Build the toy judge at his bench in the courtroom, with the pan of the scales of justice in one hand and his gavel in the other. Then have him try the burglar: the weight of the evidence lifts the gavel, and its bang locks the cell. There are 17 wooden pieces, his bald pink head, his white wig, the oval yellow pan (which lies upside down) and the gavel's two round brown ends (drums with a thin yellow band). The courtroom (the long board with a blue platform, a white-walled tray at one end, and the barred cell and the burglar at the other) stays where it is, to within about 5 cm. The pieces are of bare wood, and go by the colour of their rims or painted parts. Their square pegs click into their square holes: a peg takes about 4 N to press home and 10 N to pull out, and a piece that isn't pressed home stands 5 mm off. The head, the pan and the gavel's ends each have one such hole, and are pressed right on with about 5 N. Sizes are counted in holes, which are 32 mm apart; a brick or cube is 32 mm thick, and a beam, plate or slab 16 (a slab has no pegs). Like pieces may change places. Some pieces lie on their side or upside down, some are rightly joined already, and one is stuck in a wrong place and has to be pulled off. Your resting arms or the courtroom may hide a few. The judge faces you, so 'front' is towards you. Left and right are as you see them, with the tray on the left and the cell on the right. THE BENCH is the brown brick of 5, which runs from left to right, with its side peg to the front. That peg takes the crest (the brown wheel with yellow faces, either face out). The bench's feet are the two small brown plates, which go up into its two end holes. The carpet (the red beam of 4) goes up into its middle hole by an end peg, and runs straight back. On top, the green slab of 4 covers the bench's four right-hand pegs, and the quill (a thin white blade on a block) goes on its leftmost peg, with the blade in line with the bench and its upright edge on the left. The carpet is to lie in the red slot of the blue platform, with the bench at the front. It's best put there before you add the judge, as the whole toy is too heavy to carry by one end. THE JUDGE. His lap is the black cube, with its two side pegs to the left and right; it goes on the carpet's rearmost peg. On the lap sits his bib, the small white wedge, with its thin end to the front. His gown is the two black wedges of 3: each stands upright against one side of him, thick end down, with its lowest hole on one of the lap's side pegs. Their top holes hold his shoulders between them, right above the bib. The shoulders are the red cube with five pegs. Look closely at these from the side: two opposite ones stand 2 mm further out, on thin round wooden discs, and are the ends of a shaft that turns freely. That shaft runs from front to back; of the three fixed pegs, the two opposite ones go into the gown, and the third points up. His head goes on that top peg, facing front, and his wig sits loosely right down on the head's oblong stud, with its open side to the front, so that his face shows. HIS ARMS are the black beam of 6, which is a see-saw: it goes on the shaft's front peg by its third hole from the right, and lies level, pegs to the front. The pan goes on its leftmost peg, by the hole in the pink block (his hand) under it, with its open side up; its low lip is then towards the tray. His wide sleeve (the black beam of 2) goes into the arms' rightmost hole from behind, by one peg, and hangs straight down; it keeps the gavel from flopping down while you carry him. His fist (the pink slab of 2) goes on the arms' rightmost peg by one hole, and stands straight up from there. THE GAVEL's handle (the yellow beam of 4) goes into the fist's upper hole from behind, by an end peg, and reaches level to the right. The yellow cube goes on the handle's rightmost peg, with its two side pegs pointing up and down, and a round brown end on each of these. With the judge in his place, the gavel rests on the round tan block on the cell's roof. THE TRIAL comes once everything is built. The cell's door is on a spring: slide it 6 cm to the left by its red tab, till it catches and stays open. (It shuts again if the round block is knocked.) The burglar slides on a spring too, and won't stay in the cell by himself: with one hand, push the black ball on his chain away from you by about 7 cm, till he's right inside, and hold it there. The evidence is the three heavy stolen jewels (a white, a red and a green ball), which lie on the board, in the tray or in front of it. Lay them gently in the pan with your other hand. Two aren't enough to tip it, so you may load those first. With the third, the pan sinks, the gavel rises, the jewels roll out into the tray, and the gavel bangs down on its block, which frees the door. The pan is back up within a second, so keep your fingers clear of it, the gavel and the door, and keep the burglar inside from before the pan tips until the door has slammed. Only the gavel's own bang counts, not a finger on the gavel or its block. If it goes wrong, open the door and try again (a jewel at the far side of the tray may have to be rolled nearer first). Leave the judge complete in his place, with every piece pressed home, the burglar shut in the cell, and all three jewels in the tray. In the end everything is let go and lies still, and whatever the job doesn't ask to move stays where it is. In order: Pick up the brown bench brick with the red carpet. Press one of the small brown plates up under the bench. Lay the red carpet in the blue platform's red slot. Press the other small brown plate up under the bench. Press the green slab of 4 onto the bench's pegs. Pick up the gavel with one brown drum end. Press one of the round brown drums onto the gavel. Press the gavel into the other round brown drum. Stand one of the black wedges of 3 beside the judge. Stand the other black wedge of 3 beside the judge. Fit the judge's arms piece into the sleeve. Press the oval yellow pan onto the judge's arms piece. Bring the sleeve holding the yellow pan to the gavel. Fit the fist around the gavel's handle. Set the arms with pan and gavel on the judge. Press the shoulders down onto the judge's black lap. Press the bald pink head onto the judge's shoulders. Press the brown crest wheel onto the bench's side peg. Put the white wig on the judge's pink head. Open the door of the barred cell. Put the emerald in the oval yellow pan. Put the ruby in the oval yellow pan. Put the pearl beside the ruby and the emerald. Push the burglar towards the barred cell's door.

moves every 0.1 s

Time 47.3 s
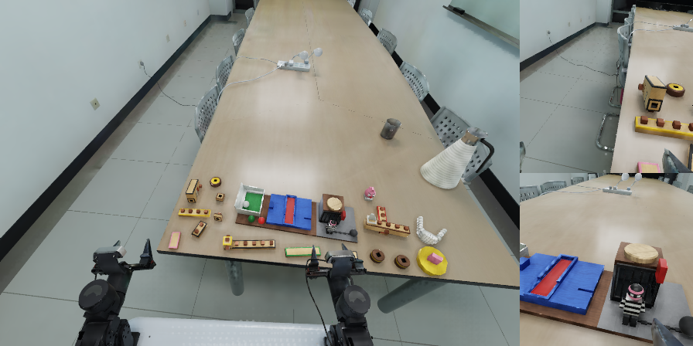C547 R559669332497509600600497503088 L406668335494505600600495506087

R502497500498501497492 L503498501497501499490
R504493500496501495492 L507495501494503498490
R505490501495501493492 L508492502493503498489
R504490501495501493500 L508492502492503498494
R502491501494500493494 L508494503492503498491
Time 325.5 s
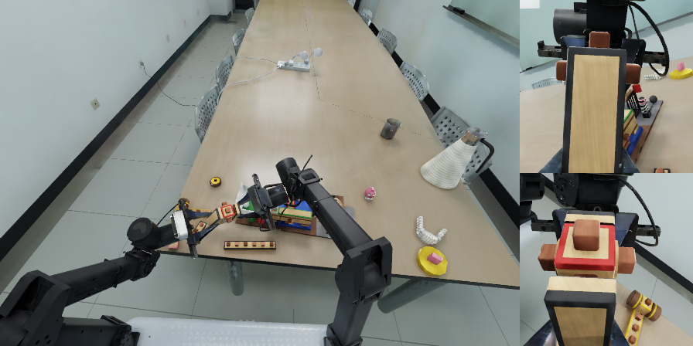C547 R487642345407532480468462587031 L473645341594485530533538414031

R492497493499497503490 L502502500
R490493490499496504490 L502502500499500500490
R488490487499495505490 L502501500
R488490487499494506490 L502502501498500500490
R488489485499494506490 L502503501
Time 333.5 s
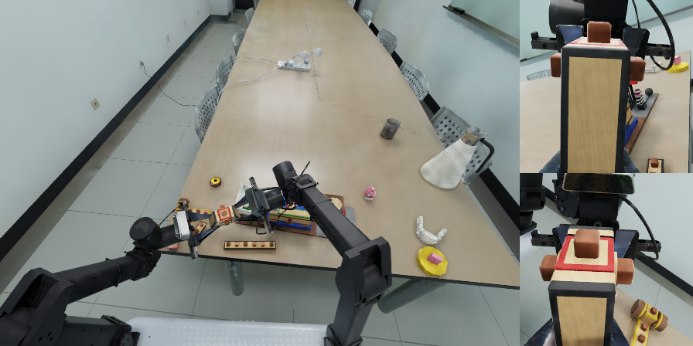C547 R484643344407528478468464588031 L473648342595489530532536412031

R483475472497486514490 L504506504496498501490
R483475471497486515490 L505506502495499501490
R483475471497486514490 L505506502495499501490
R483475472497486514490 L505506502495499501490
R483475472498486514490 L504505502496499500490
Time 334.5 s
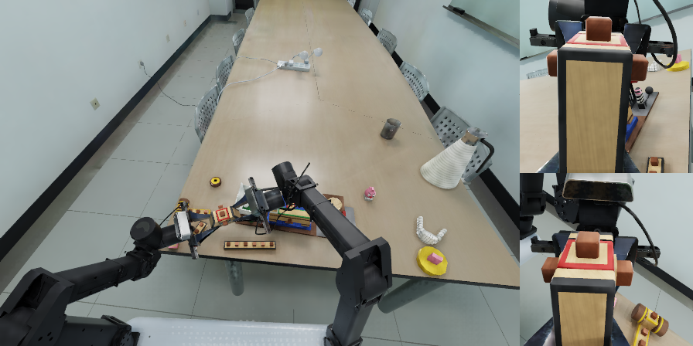C547 R484642343406526477468464588031 L473649342595490530532535412031

R485477474498487512490 L504504502496500500490
R485477474498487512490 L504504502496499500490
R485478474498487512490 L504505502495499501490
R486480475498488512490 L504506502495499501490
R486480475498488512490 L504506502495499501490
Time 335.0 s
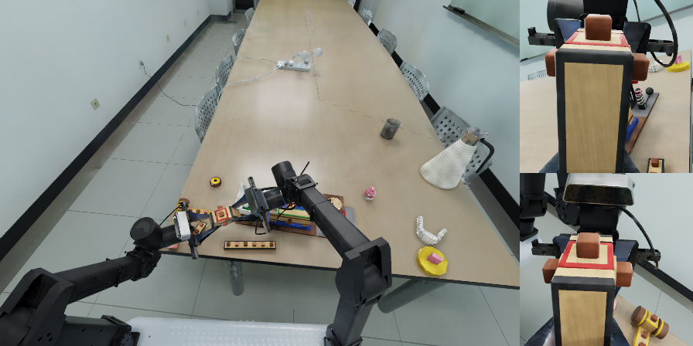C547 R483641342406526476468464588031 L473649342595489530532536412031

R486480476498488512490 L504506502495500501490
R486480476498488512490 L504506502495500501490
R486480476498488512490 L503505502495500500490
R486480476498488512490 L503505502495500500490
R487481477498488511490 L503505502495500500490
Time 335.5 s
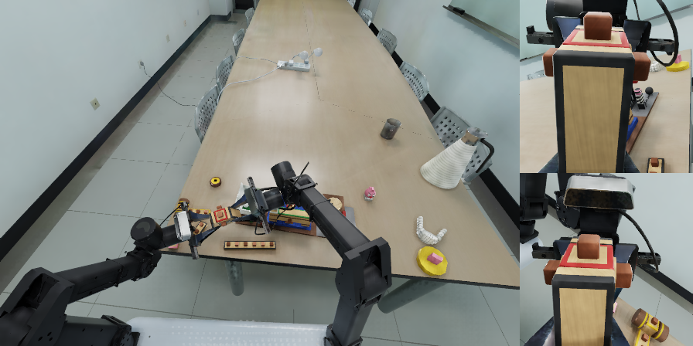C547 R483641342406525475467464587031 L473649342595489530532536412031

R487481477498489511490 L503505502495499500490
R487482477498489511490 L503505502495499501490
R487482477498489511490 L503505502495499501490
R487482478499489511490 L503505503495500500490
R488482478499489511490 L503505503496500500490
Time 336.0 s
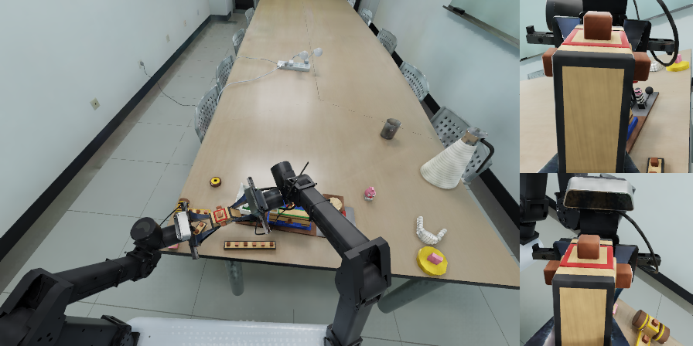C547 R483641342406524475467464587031 L473649342595489530532536412031

R488482478499489510490 L503505502495500500490
R488482477498489510490 L503505502495500501490
R487483477498489510490 L503505502495500501490
R487483478498490510490 L503506502495499501490
R487483478498490511490 L503506503495499500490
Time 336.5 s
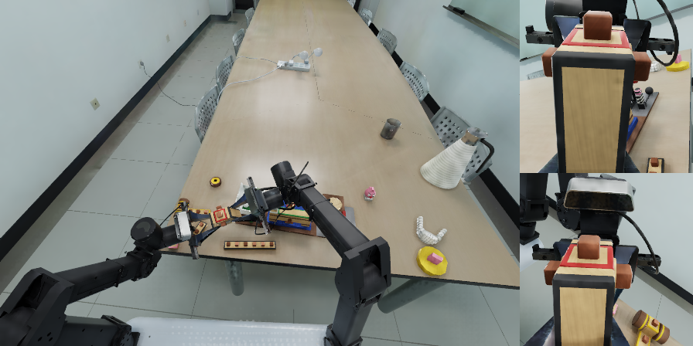C547 R483641342406524475467464587031 L473649342595490530532536412031

R488483478498489510490 L503505503495500500490
R488482478499489510490 L503504502496500500490
R488482478499489510490 L503504502495500500490
R488483478498489510490 L503505502495500501490
R488483478498490510490 L503505502495500501490
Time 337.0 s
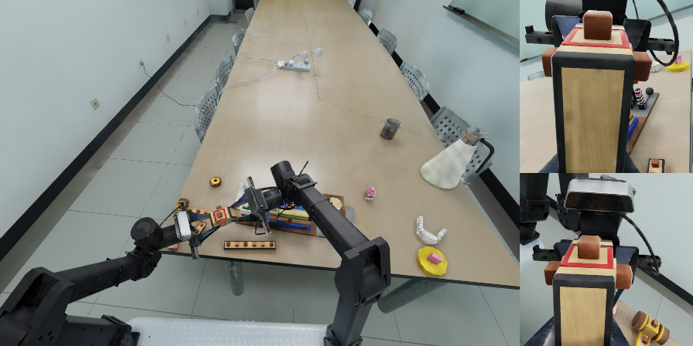C547 R483641342406524474467464587031 L474649342595489530532536412031

R488483478498490510490 L503506502495500501490
R487483478498490510490 L503505502495499500490
R488483478499489510490 L503504502496499500490
R488482478499489510490 L503504502496500500490
R488483478499489510490 L503505502495500500490
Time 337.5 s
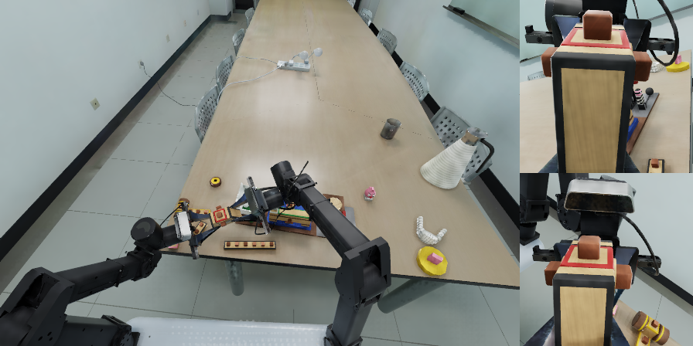C547 R483641342406524474467464587031 L474649342595489530532536413031

R487484478498490510490 L502505502495500501490
R487484478498490510490 L502506502495499501490
R488484479498490510490 L503505502495500501490
R488483478499490510490 L503504502496499500490
R488483478499489510490 L503504502496499500490
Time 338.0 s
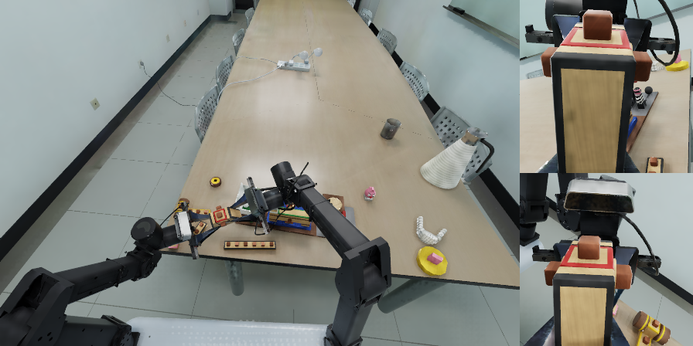C547 R483641342406524474467464587031 L474649342595490530532536412031

R488483479499489510490 L502504503496499500490
R488483479499490510490 L502504503496499500490
R488484479499490510490 L502505502495500500490
R488484479499490510490 L503505502495500500490
R488483478499490510490 L503504502495500500490
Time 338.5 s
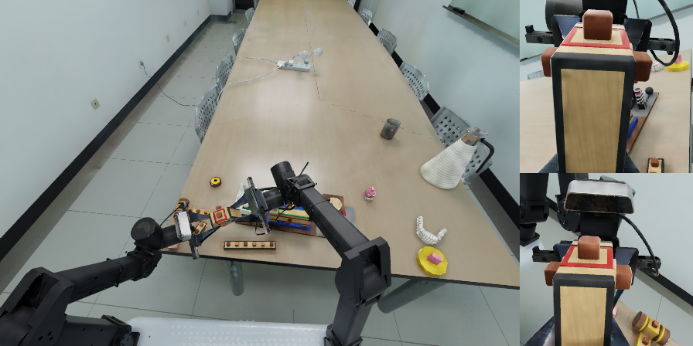C547 R483641342406523474467464587031 L474649342595490530532536412031

R492490486499494506490 L501503502497500500490
R496496494500497502490 L500502502498499500490
R499500499500500500490 L499501501
R501504504501502498490 L499500501499500500490
R501504503
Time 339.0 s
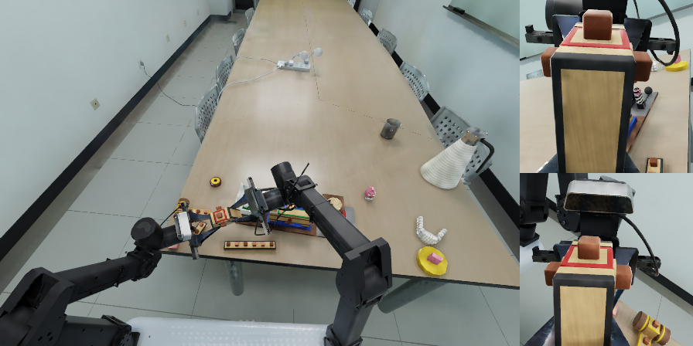C547 R483641341406523475467464588031 L474649342595490530532536412031

R500504503
R500504503 L500500500500500500521
R500503503 L500500501500500500521
R500503503 L500500500500500500518
R500501502
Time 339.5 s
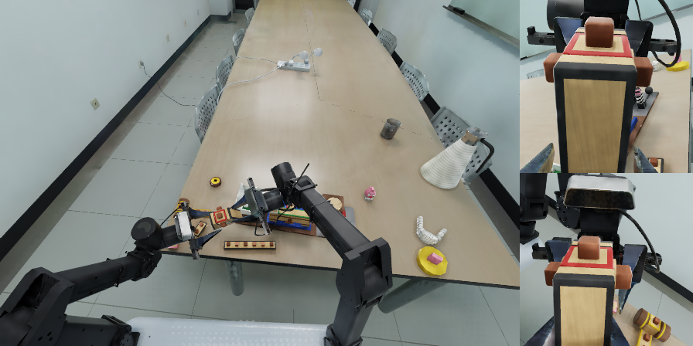C547 R483642342406524475468465588031 L474649342595490531532535412050

R500501502
R500501502
R500501502
R500501502
hold
L489502496
L478503493
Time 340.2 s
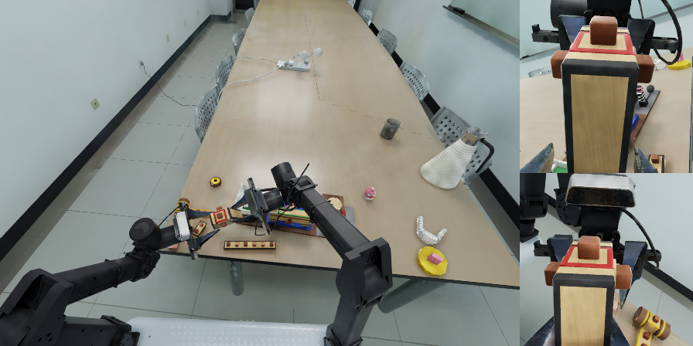C547 R483642342406525476468465588031 L471650342594490532533535412050

L469503489
L466502487
L470502487
R507503503499504498490 L478499502494497499500
R514506506497507497490 L484497517487491499500
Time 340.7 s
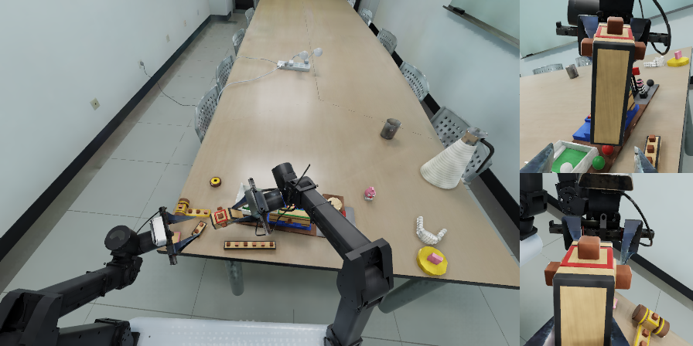C547 R484643343406526478469465588031 L457650340593490534536533412050

R524511508495512495490 L488497527483487499500
R530514509494515495490 L489500530482486499500
R533516509494517494490 L490502527482486499500
R533516509494518495490 L490502524483486500500
R521511506495513497490 L493502516488490500500
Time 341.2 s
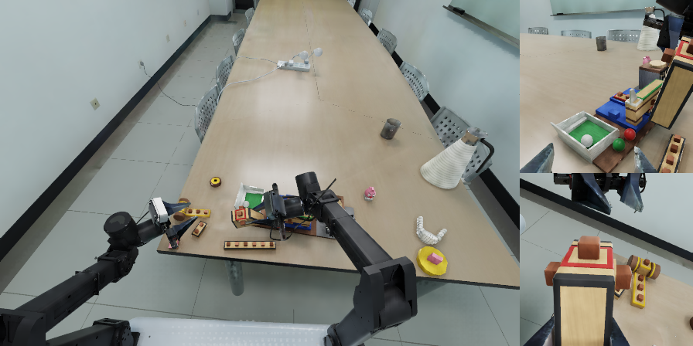C547 R499650346406533499490474596031 L452649352584501555554511417050

R521512505495513497490 L492503513488490501500
R527515504494515497490 L491503514486489501500
R522512504495513497490 L493501511490491501500
R522513503495513498490 L492504509489490502500
R526516502495516498490 L490504508487489503500
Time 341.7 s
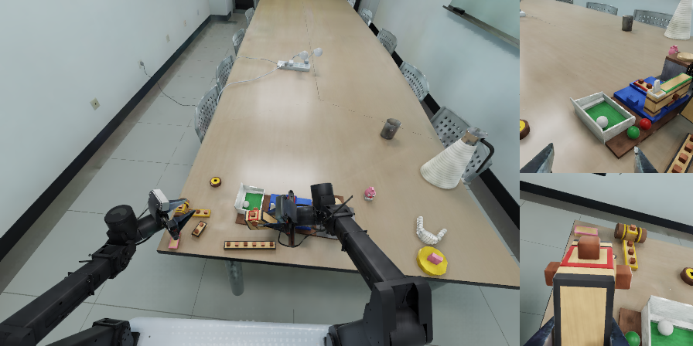C547 R510656347409537516509482598031 L449650357574513566567499426050

R521513503495513498490 L492503506490491502500
R521512503496514499490 L491506503489491503500
R526516500495516499490 L488505502487489504500
R521513501496513499490 L490502502491492503500
R521514501496514500490 L489506498489491504500
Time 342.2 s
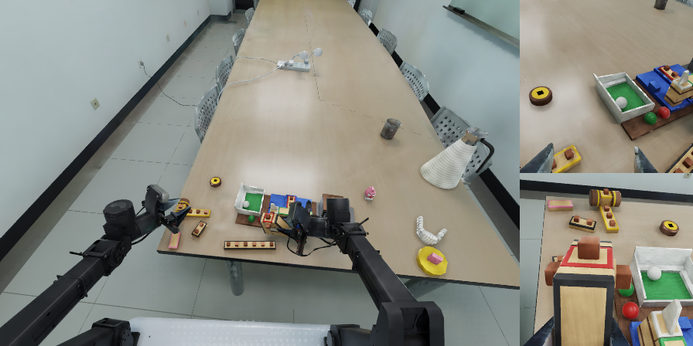C547 R521663346415541533530488594031 L444652358562529573578492437050

R525517498495516500490 L486507496487489505500
R520513500496513500490 L490504497491492504500
R520514500497514500490 L488506493490492505500
R524518497496517501490 L484506489488490507500
R520514499497513500490 L487503491491492505500
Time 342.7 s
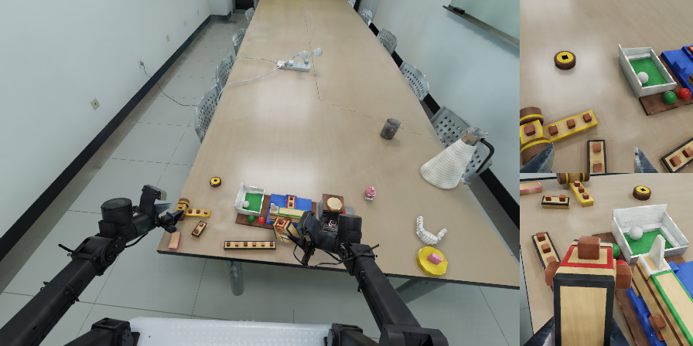C547 R531671344424544549552494585031 L437653355547546575587491451050

R519514499497514501490 L486505488490492506500
R524519496497517502490 L482505483488490508500
R519516498497514501490 L486502487491492506500
R516516500498511501490 L486504485491493506500
R514517499499511501490 L485505483491493507500
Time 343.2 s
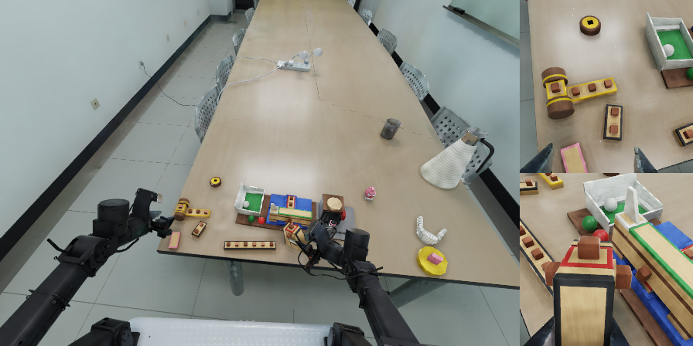C547 R539679341434545560567499574031 L431655349532561573593494463050

R513518497498510501490 L486502484493494506500
R508515501500506500490 L488502487494495505500
R504514503 L491502489495496504500
R502514503 L492501490495496503500
R502513503 L493500491496497503500
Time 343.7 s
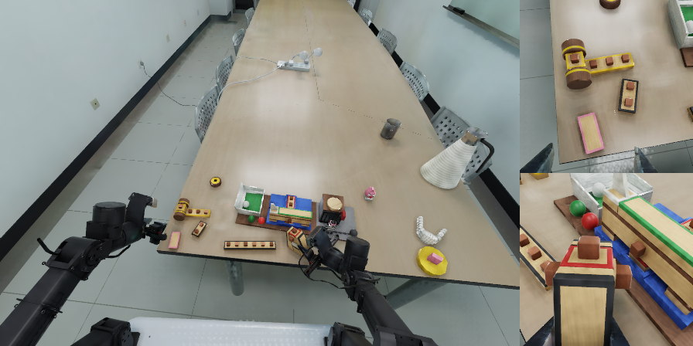C547 R541684341437543565571499570031 L426655343523569569595498470050

R503513501 L496500494497498502500
R503515499497503499490 L497500495
R504518499496503498490 L497500495498499501500
R504520499495503498490 L496499495498498502500
R504522498494504498490 L496499495498498502500
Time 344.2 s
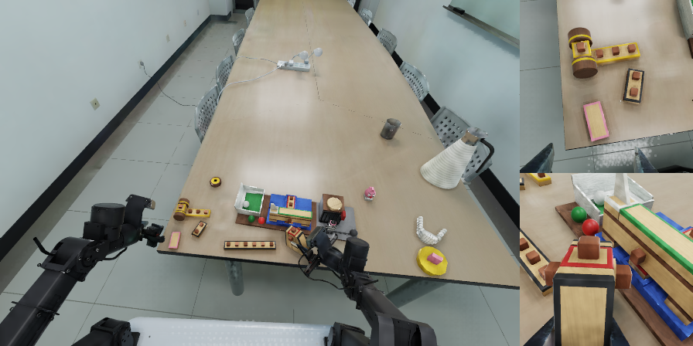C547 R541685342435539565569497572031 L424655341519572567596500472050

R505524496493505497490 L496500496
R506523496492505497490 L498500497
R506523496491506497490
R506523495491506497490
R506523495491506497490
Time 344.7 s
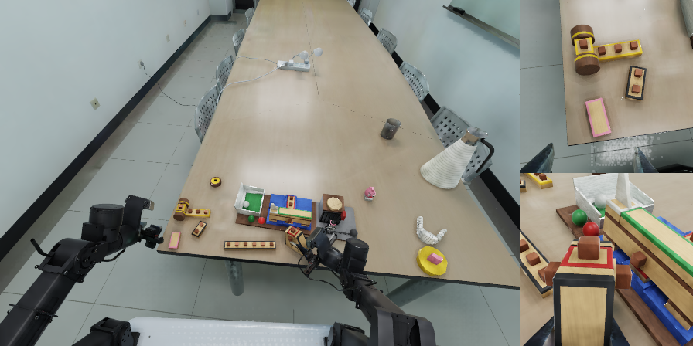C547 R540685342434537565569495572031 L424655340519572567596501473050

R506522496490506497522
R507522496490506497522
R506521495491505497518
R502508498497502498500
R502506500498502499500
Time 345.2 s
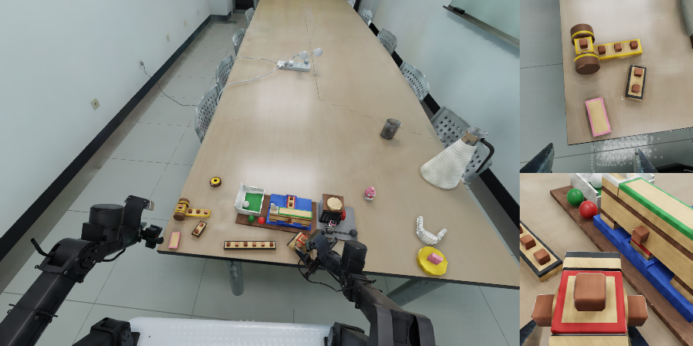C547 R542690341437543565572499570051 L423655340519572567596501473051

R502505499
R502505500
R502504500
R502504500
R502504500
R502504500
R502504500
R502504500
R502504500
R501502500
hold
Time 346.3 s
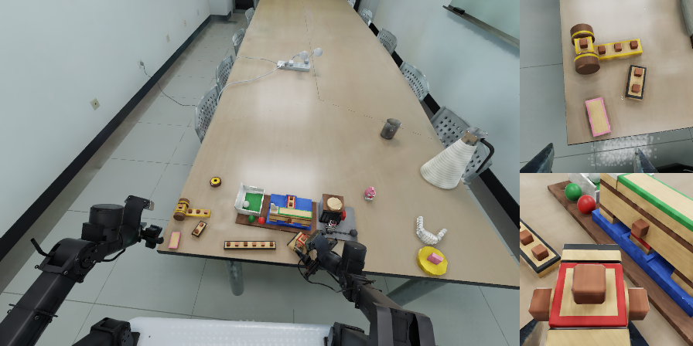C547 R542691341438544565572500569051 L423655340519572567596501473051

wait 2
R508495493
R515490485
R518487477
R517487474499497501500
R517486472498496501506
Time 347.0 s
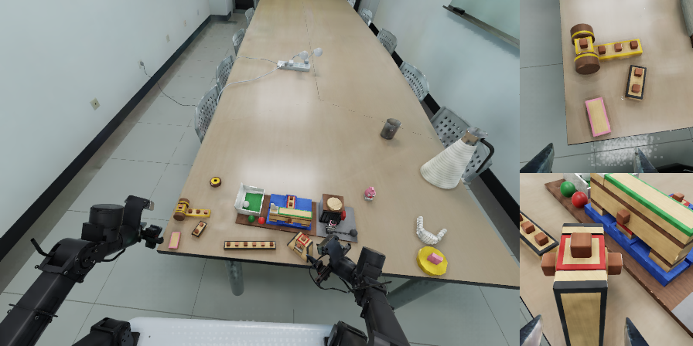C547 R551686334441545567575499567052 L423655340518572567596501473051

R518485470498496501506
R512487474499496501500
R499479489496489500500
R492469503493483498500
R484466513492481495500
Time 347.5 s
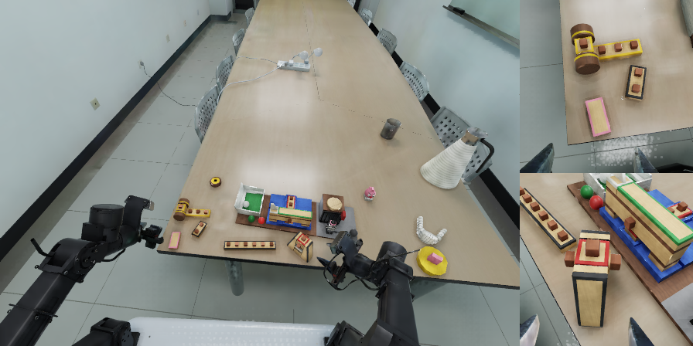C547 R555675331434551555564501577057 L423655340518572567596501473051

R478472514489482494500
R473478514489484493500
R472483514490486493500
R478490509492490495500
R477494509493491494500
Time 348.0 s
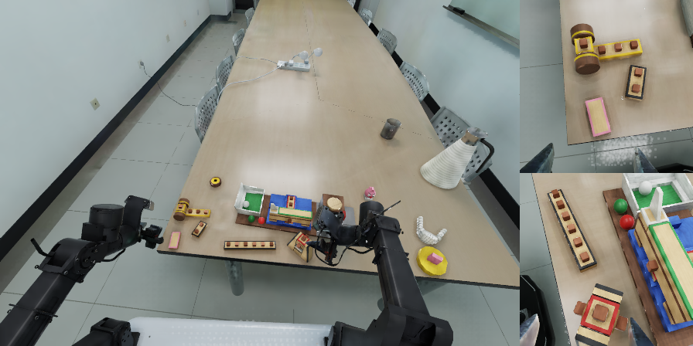C547 R544665339430564532543503590057 L423655340518572567596501473051

R471496510492489493500
R473497509494490494500
R472503508495491494500
R469506508496491493500
R465508510496490492500
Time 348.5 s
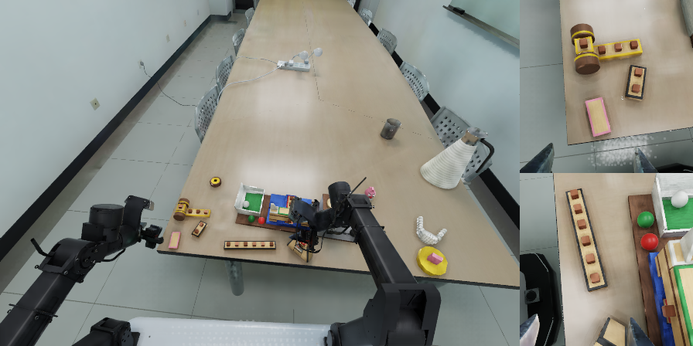C547 R529666344434574515527505596057 L423655340518572567596501473051

R480505506498494495500
R480508504499495495500
R474511504499494494500
R465515506499492494500
R477511505499495496500
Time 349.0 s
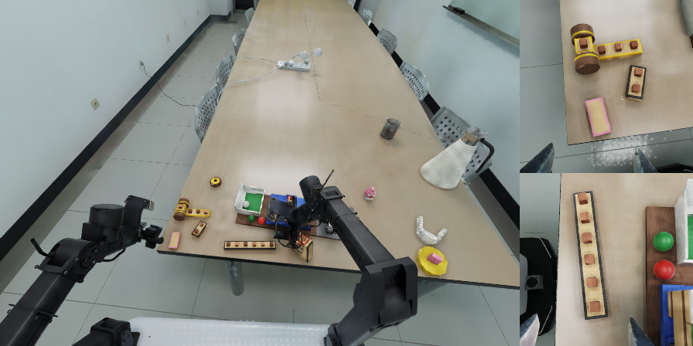C547 R517671347440580506515504599057 L423655340518572567596501473051

R477511503500495496500
R472513501501495495500
R465516500501493494500
R477511501500496496500
R477511501501496496500
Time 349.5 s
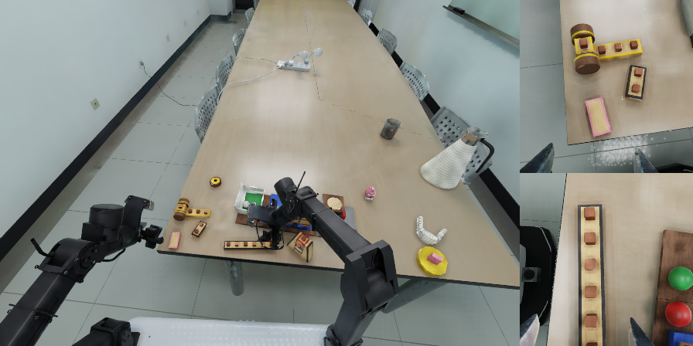C547 R504678347446584501507502600057 L423655340518572567596501473051

R474512499501496496500
R470514497501495496500
R481509498501497498500
R487509500
R489510500501499499500
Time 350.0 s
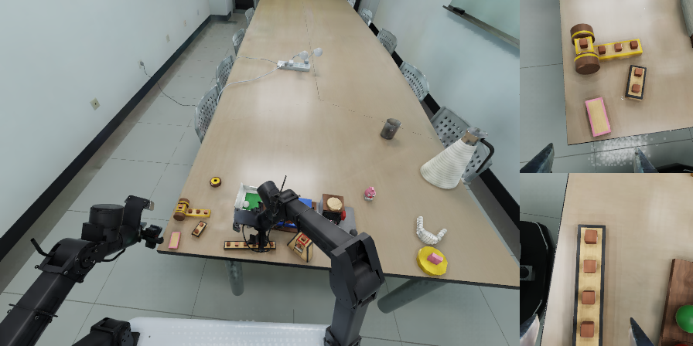C547 R494683347449586501501500600057 L423655340518572567596501473051

R489513498
R491511498
R493508499
R495507499
R496507499
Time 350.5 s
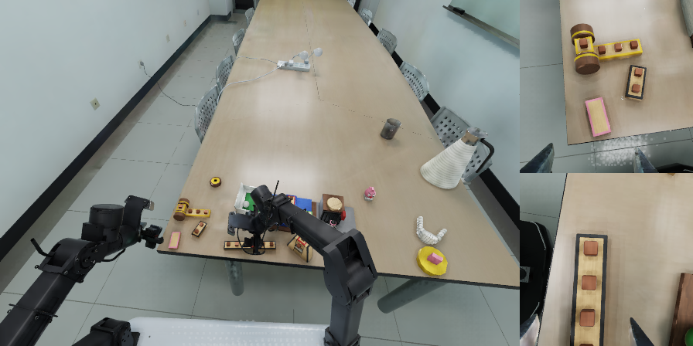C547 R490687346449586500500499600057 L423655340518572567596501473051

R496508499
R496508499
R496507498
R498504499
R499502499
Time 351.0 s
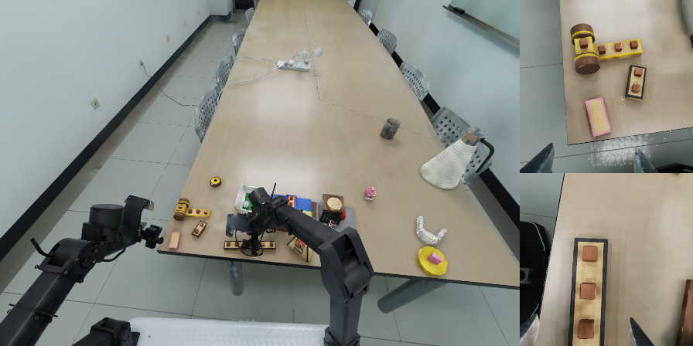C547 R489690346449586500500499600057 L423655340518572567596501473051

hold
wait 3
R496509498
R491517498499499499500
R493514499
R493511500
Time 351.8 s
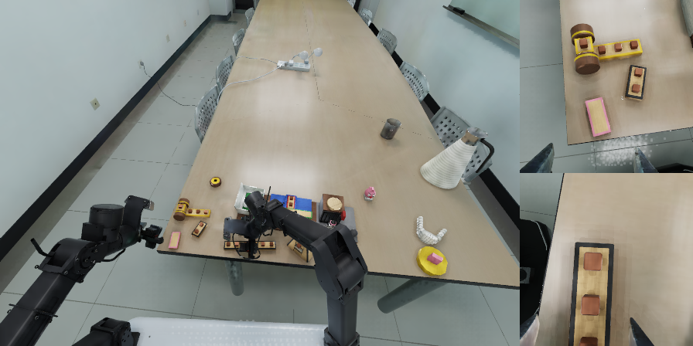C547 R487695346450587499499501600057 L423655340518572567596501473051

R493510501
R493511500
R494510501
R495508501
R495507501
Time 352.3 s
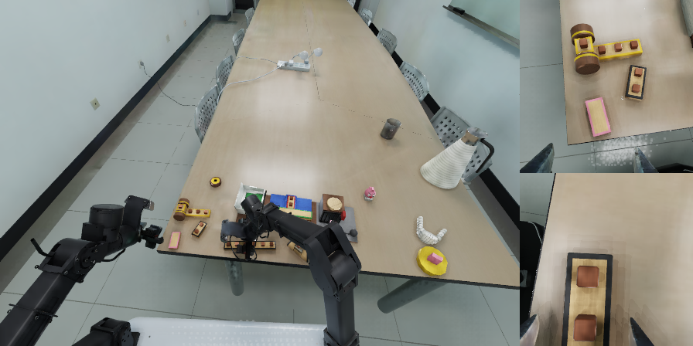C547 R484699346450587499499501600057 L423655340518572567596501473051

R496505500
R496505500
R496506500
R497505500
R498503500
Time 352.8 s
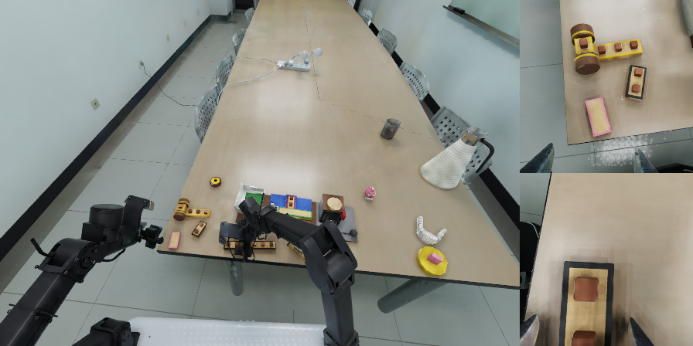C547 R482702346450587499499501600057 L423655340518572567596501473051

hold
hold
hold
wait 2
R500501500500500500460
R500500500500500500460
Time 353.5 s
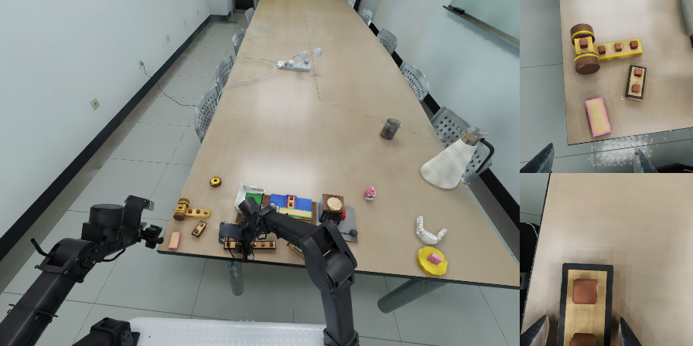C547 R482702346450587499499500600038 L423655340518572567596501473051

R500500500500500500460
R500500500500500500470
R500500500500500500470
R500500500500500500470
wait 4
R500491500
R500482500
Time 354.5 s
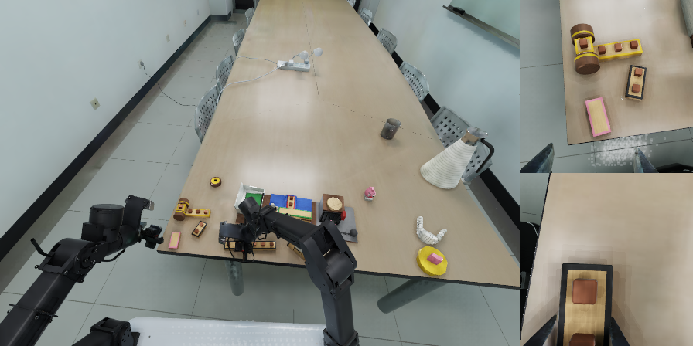C547 R482701346451587499499501600031 L423655340518572567596501473051

R499466500
R498454501501501500490
R485463507501506500490
R475479511499511498490
R470489513498513498490
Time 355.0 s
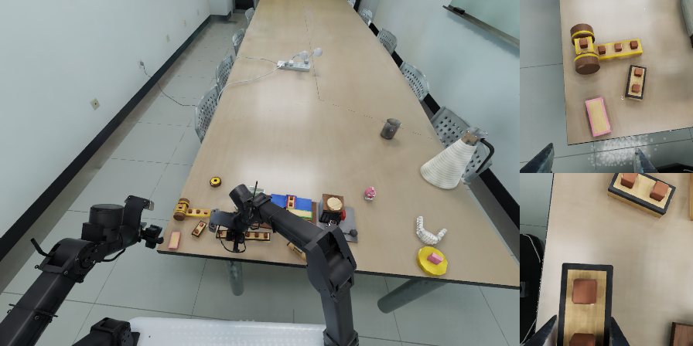C547 R475687350451587504507499600031 L423655340518572567596501473051

R469494512498514498490
R467493513499515499490
R468494511500514500490
R470495509500514501490
R473496508500514501490
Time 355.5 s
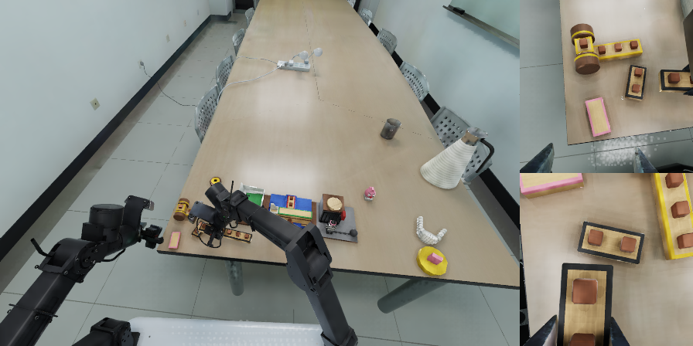C547 R460686354454588513528500596031 L423655340518572567596501473051

R476496507500512501490
R485496505500508501490
R490500504500506501490
R491503504500505501490
R489503503501505501490
